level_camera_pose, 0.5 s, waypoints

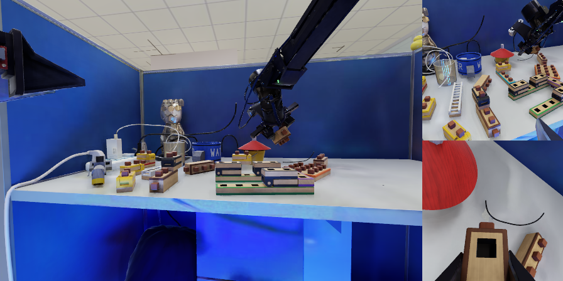R 217 13 638, 35 59 73, 83 -56 6, 32. L -211 -68 273, 54 -1 84, 84 0 -54, 88. Camera 124, 0 4 100, 100 1 0
R554503410535559573583444506032 L447483318554499584584500446088

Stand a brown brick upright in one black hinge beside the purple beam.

R548501402527566570546427551017
